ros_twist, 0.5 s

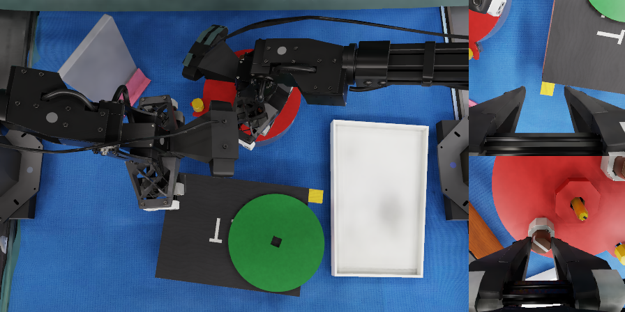R 77 -38 116, 0 0 -100, 87 -49 0, 19. L -18 92 175, 1 -17 -98, -100 -4 0, 42. Camera -141 -7 792, 21 2 -98, 1 -100 -2

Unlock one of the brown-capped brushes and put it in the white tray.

right_twist: {linear: {x: 0.002, y: 0.000, z: 0.000}, angular: {x: 0.00, y: 0.00, z: 0.35}}
right_gripper: {position: 0.000}
left_twist: {linear: {x: 0.159, y: 0.104, z: 0.019}, angular: {x: -0.36, y: -0.06, z: 0.35}}
left_gripper: {position: 0.041}
